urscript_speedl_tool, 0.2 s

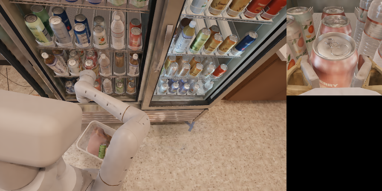R -260 772 680, -8 26 96, 100 0 8, 83. Camera 1650, 11 85 52, 99 -12 0

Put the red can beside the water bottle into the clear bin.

speedl(in_tool([-0.003, 0.001, 0.011, 0.00, 0.00, 0.00]), a=5)
rq_move(125)
